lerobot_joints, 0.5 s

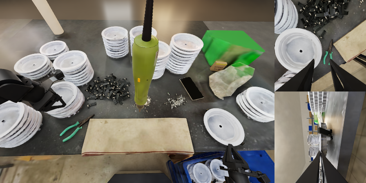R joints 22 21 -9 -107 -113 2 -10, 357 -381 38, 98 -21 0, 0 0 -100, 3. L joints 92 -55 -100 76 91 -17 -68, 526 344 159, 18 -15 -97, -62 -78 0, 41. Camera 329 35 539, 54 -2 -84, -2 -100 1
{"right_j1.pos": 21.6, "right_j2.pos": 21.5, "right_j3.pos": -9.4, "right_j4.pos": -107.2, "right_j5.pos": -112.9, "right_j6.pos": 2.2, "right_j7.pos": -9.7, "right_grip.pos": 3, "left_j1.pos": 91.7, "left_j2.pos": -55.1, "left_j3.pos": -99.9, "left_j4.pos": 76.3, "left_j5.pos": 90.8, "left_j6.pos": -17.0, "left_j7.pos": -68.1, "left_grip.pos": 41}

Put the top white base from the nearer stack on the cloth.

{"right_j1.pos": 21.5, "right_j2.pos": 21.4, "right_j3.pos": -9.3, "right_j4.pos": -106.9, "right_j5.pos": -112.8, "right_j6.pos": 2.7, "right_j7.pos": -9.7, "right_grip.pos": 26, "left_j1.pos": 89.3, "left_j2.pos": -52.4, "left_j3.pos": -101.2, "left_j4.pos": 72.4, "left_j5.pos": 89.7, "left_j6.pos": -18.0, "left_j7.pos": -64.7, "left_grip.pos": 42}
